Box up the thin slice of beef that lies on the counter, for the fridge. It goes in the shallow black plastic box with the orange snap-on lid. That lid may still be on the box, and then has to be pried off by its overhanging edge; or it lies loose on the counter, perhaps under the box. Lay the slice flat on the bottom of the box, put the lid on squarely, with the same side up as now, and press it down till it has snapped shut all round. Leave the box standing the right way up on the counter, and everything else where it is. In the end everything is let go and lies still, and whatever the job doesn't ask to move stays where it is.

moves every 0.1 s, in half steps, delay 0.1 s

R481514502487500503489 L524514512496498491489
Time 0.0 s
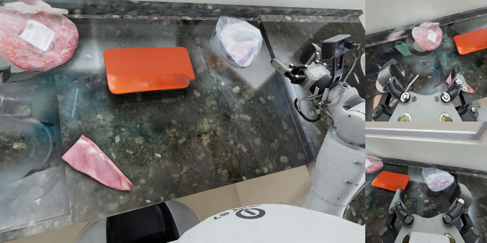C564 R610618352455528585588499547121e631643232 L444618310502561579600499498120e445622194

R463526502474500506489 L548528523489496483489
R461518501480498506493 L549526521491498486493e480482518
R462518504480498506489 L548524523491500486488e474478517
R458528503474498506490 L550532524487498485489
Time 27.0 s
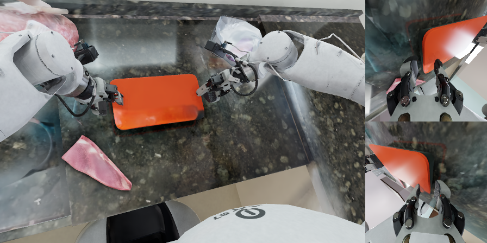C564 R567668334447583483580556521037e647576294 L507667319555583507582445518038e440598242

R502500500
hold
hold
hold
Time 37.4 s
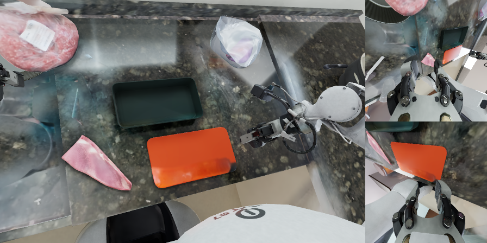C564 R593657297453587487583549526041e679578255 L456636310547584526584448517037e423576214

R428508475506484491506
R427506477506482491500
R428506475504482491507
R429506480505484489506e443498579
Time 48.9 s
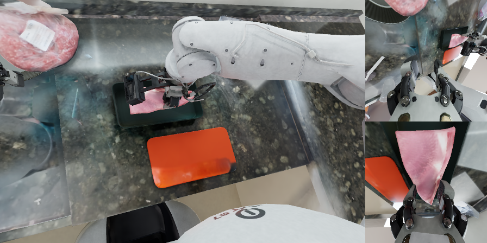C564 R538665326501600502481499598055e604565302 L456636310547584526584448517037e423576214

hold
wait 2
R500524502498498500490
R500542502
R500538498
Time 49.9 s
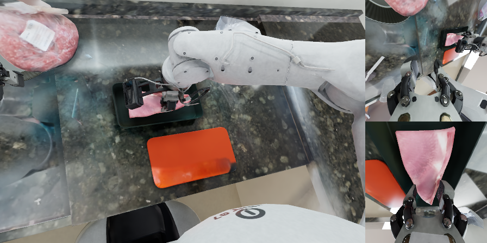C564 R539674327501600501480499598055e602571302 L456636310547584526584448517037e423576214

R498518498e502520500
R500512500e504516501
R498512498
R498512500
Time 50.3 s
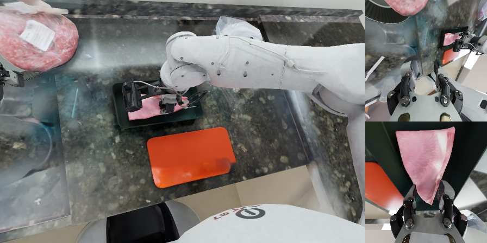C564 R539677326501600501480500598055e602574302 L456636310547584526584448517037e423576214

R498514500
R498510500
R498506498500500500522
R498502498500500500522
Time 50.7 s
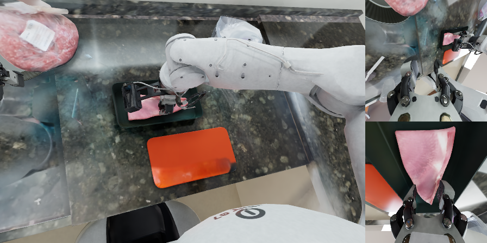C564 R539679326501600501480500598057e602575302 L456636310547584526584448517037e423576214

R498502498500500500516
hold
hold
hold
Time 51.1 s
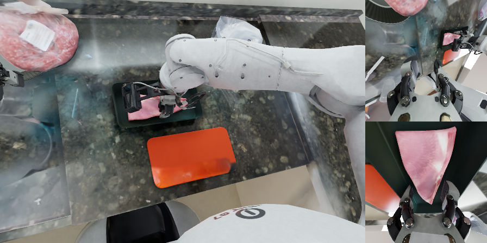C564 R538679326501600501480499598075e602574302 L456636310547584526584448517037e423576214

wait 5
R500470500 L516506493
R500440500 L532510487
R499418506 L539514482
R498446508 L523510487
R513452499497506503493e534482502 L533514483496502499500
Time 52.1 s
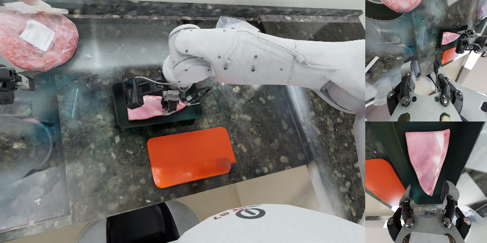C564 R538670326501600500480500598075e605570303 L462637309547584526584448516037e422576213

R527444488495512503493e553478502 L546516480
R519452496497510503495 L537514482
R520472492495516505500 L537514480496502499500
R532484485490528506500 L546518478
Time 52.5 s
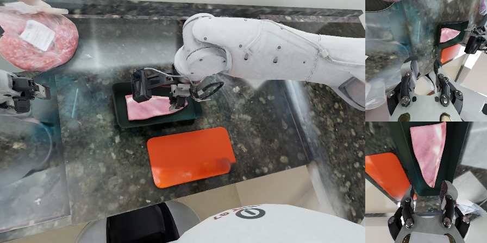C564 R542662324499600497488502599069e612566303 L469639306548584525584448517037e422577212

R547488482488534508494 L561522473496502499500
R550490480490534508494 L562522471494502499500
R550494477490534508493 L561522473
R551494475488534509500 L563520473497502497500
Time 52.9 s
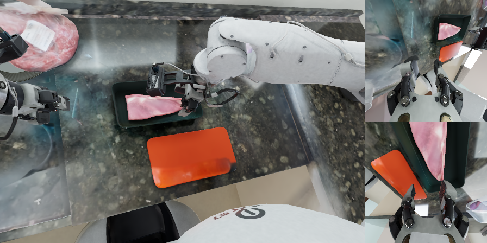C564 R551661320492599491511510599063e624566301 L479642302548585523584448518037e422578212

R552498477488534509495e581518479 L564520471
R552498479488536508500e582520473 L564522471494502499500
R551498473486534509495 L564522471494504499500e506526512
R551498473486534509500 L563520473e506528512
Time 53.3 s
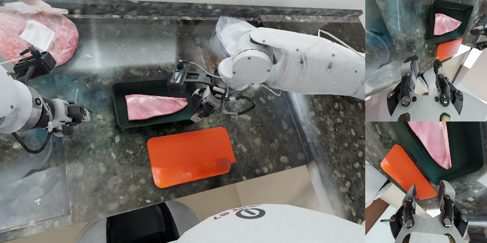C564 R561661315484598486534519592057e639569297 L491646297548585521583448519037e423580214

R551498475488536508495 L563518475497502497500
R553500475488534508500 L563518473
R553498475488534509495 L563518473
R552498477488536509500 L564520469496502499500
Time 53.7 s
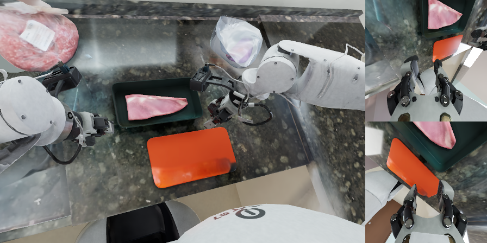C564 R571661310474595482554530579052e654571289 L503650293549585519583448519037e424585217

R551498475488536508495 L564520469494502499500
R551498475488534508500 L564520471494502499500
R551498475488534509494e561524430 L564520471494504499500
R552498477488536509500e558524423 L564520471
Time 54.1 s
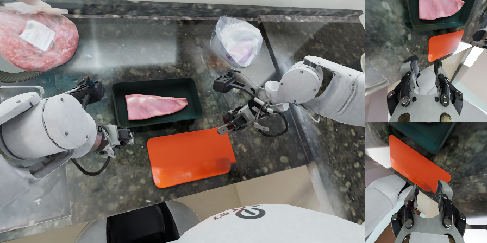C564 R582661305464592482569539561046e666574277 L515653289549585517583448520037e427590221

R551498475488536508495 L563520473
R550498477488536508500 L562520471497502497500
R541498481488532508495 L558520472495502497500
R535502483490528508500 L548520476494502499500
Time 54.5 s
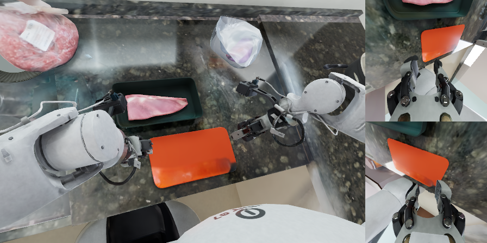C564 R592660301455588484579547539040e676577263 L527657284550585515583448520037e430596226

R523502487492522506500 L539518480
R514502491495512503500 L522510486
R510508494498506502500 L510514492
R510514494498506502500 L507520495e500492510
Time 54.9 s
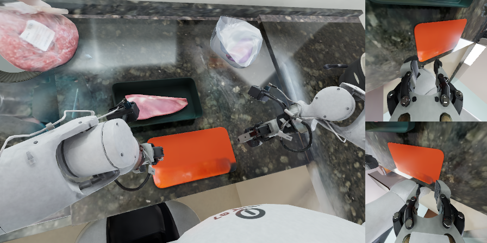C564 R596661299451586486582551526038e679578255 L533659282551585513583448520037e433600228

R512518494 L508522494e500490510
R511514496 L503516497
R509512498500504502500 L503512497
R509512498 L505512497
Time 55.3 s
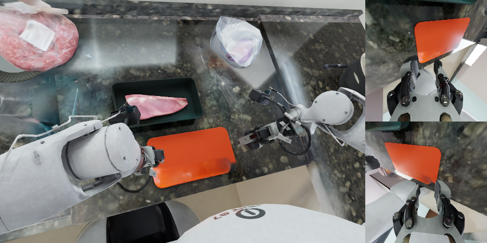C564 R598664297450585487582552524038e680579253 L534663281551585513583448520037e434599230

R509512496498504500500 L505514497
R509510498 L505516495e500492508
R506508499498504500500 L503512497e498488510
R504504501 L498506500
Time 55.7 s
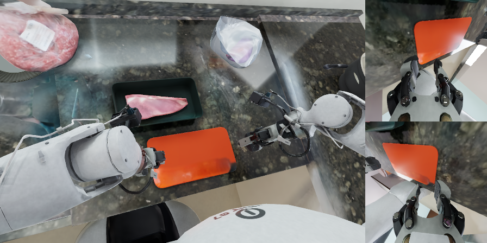C564 R599666297449585487582552522038e680579252 L535665281551585513583448521037e434599231

hold
hold
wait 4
R498520500 L500520500
R496538499 L500538500498500500500
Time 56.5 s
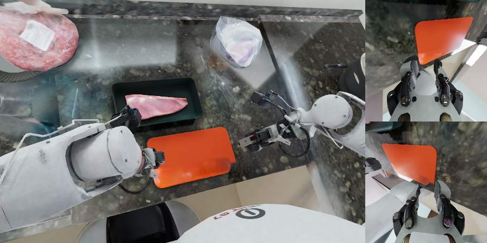C564 R599667297449585488583552521038e680579253 L535666281551585513583448520037e434598231

R497532493 L501532496
R499526494 L501528496
R497526497 L502528498
R497528497 L501530496
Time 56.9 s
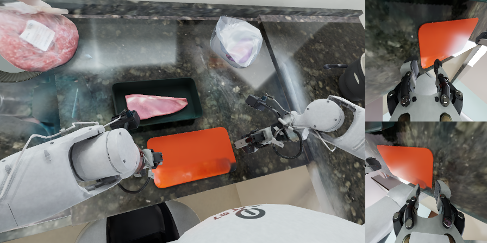C564 R599673297449585488583552520038e679579255 L535672281551585512583448520037e435600232

R497522497 L501524496
R497514497 L505516497e504496511
R495508497 L506510499e503492513
R493506496 L506504501
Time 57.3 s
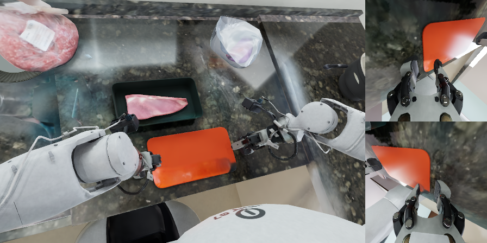C564 R598677297449585487583552520038e678580258 L536676281551585512583448521037e436601232

R492506498 L506504501
R491506496 L508506502
R489506495 L510506502
R489504495 L510504500
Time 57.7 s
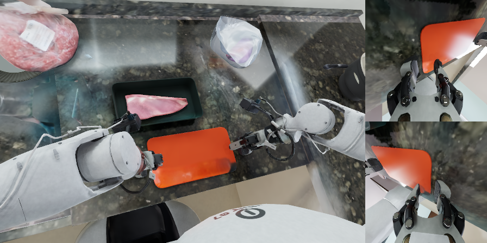C564 R597678297449585488583552520037e677580259 L537676281551585512583448520036e437601234

R489502493 L510504500
R494502492 L507504497
R495502493 L503504497e500494508
R497502493 L498504498e499492506
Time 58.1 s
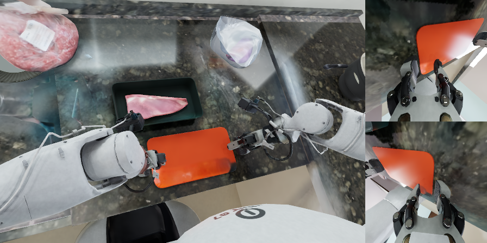C564 R596678297449585488583552520037e677580260 L539676282551585512583447521036e438601235

R497502493 L497504495
R497502495 L498504498
R499502496 L499504496
R501502496 L498504498
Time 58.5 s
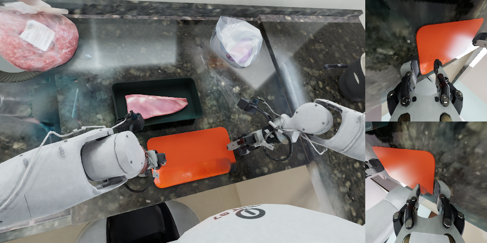C564 R595678296449585488583552521037e677580260 L539676282551585512583447520036e438601236

L498504498
L498504498
R497502497 L502502498
R493500496 L506500499
R489500493 L510500500
R489498493 L510500502
R491494496 L510494502
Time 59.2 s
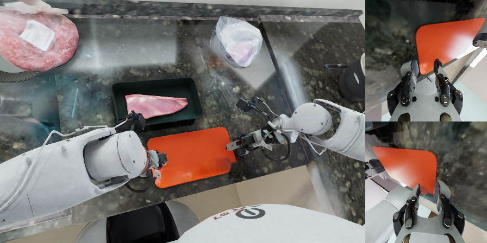C564 R594678296450585488583552520037e677580260 L540676282550586512583448521035e438601237

R491488496 L508490502e501488513
R491464496 L508466502e495478511
R493442496 L508444500
R490430506503498505500 L509430504
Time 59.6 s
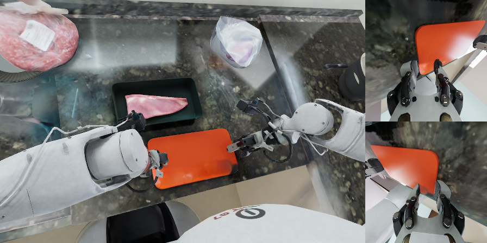C564 R594675294451586486584551519038e677579259 L540674281549586511583449522037e438599238

R492430508503498505500 L509428506
R492454506 L509452506
R490478506 L507476504
R492490500 L508488502
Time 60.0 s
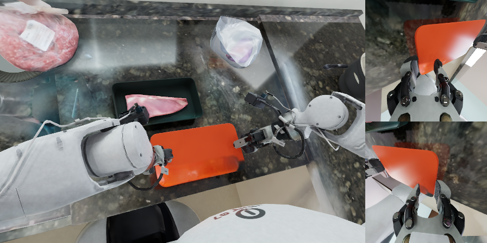C564 R594666295450586487583552520038e679579255 L540665282549586511583449522037e437595238

R492492500 L508490502
R494492501 L508490502
R494492501 L508490502
R494492501 L508490502
R494492501 L508490502
R474486525 L490486524
R456482548 L471480549
R453480553 L466480558
R453482553 L467482556
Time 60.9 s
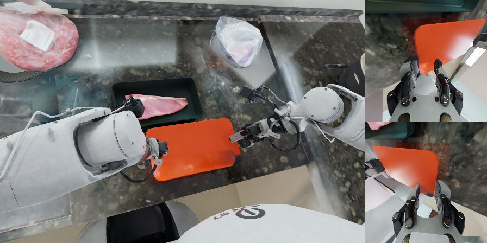C564 R590664300450585486583552520038e676578261 L535663287550586511583449522037e436593239

R450484558 L464484558
R453484555 L467484554
R453486553 L467488554
R450490556 L465490556
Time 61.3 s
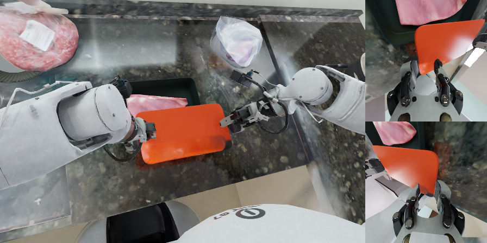C564 R582663310450585487583552520038e670577273 L528662297550586511583449522037e435588240

R453490553 L468490552
R453494553e460514542 L469494555
R453496553e458518542 L469496555
R454498547 L470498551
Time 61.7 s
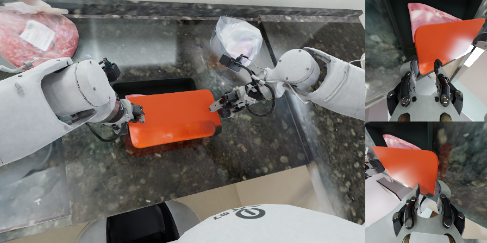C564 R574663321450586487583552520038e662578282 L520662307550586511583449522037e435586242

R471496526 L485496531
R475494521 L490496524
R474496523 L490496524
R472494524 L488496526
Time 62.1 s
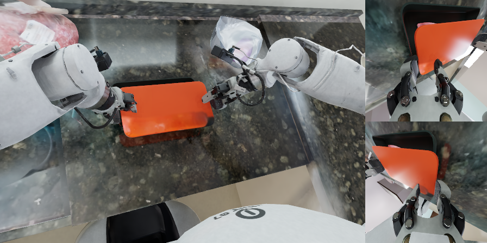C564 R569663327450586487583552520038e656579287 L515662313550586511583449522037e436585244

R477494519 L493496521
R480494516 L496494518
R482494514 L499494514
R483492513 L499494512
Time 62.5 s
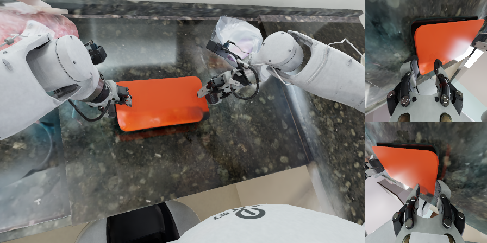C564 R566664331450586487583552520038e653580290 L512663317550586512583449522037e437585245

R485492511 L499496512
R485492511 L499496512
R485492511 L499494512
R488492506 L502494509
